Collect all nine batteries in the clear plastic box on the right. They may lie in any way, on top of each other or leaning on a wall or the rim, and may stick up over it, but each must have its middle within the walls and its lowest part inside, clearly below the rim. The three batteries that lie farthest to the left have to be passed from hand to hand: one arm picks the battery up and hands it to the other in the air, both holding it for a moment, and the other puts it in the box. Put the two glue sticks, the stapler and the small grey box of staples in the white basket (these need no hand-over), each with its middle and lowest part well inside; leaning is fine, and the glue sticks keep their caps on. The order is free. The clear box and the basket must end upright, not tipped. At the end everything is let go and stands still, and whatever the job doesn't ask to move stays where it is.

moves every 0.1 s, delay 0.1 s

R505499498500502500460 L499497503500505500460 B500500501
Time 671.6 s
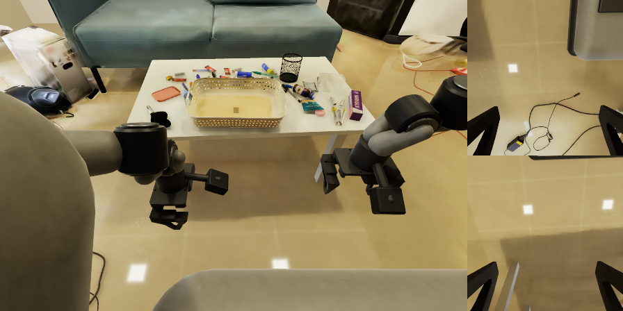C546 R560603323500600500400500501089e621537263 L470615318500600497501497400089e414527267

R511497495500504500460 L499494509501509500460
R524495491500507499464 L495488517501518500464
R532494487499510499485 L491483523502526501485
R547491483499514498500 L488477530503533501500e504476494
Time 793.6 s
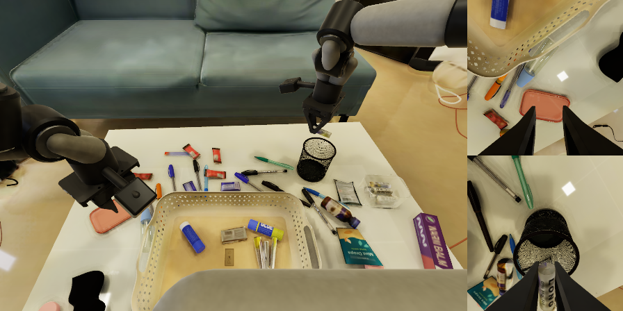C547 R558601359501600498553501585014e582512291 L447598307500600498443499418024e421503233

R564497466502477501490
R562501466502477501490
R553513469500481500490
R544521474500485500490
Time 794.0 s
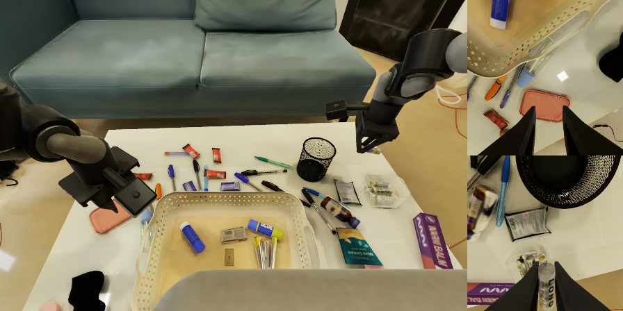C547 R583604345501600500523500597014e597506274 L447598307500600498443499418024e421503233

R529523482500488500490e517509484
R521523486500491500490e514511491
R513519490500494501490
R510512494501496501490
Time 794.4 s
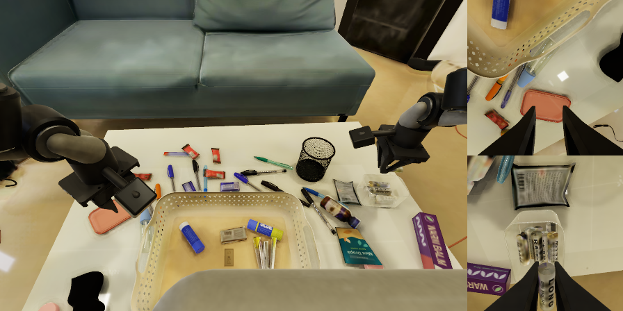C547 R592613339500600499508501600014e603509268 L447598307500600498443499418024e421503233

R505505498
R504500501
R502499503
R502499503
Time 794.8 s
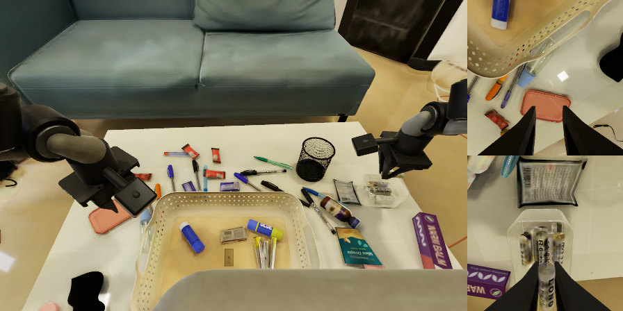C547 R592614338500600500507500600014e604509268 L447598307500600498443499418024e421503233

R502498503
R501498502
R501498502
R501498502
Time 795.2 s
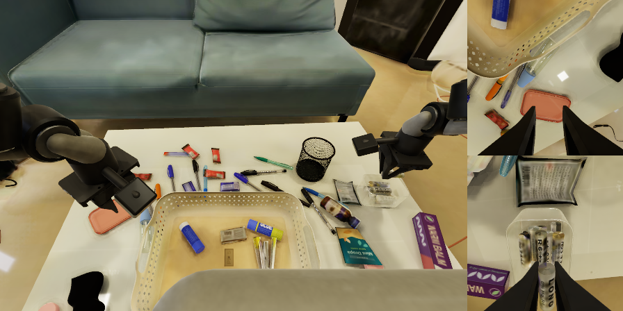C547 R593614339500600500506500600014e604510268 L447598307500600498443499418024e421503233

hold
hold
hold
R499506500500501500490
R499513499
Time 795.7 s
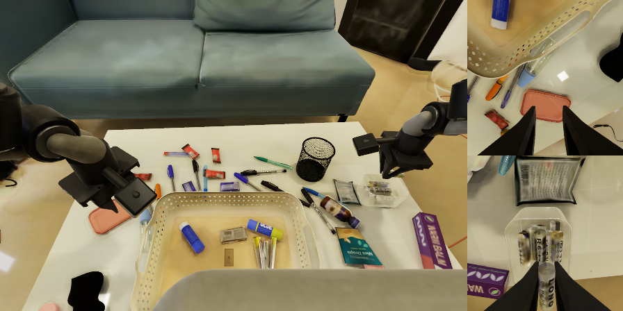C547 R593614339500600501507499600014e604510268 L447598307500600498443499418024e421503233

R499519498499502500490
R498520499
R498516500
R498511500
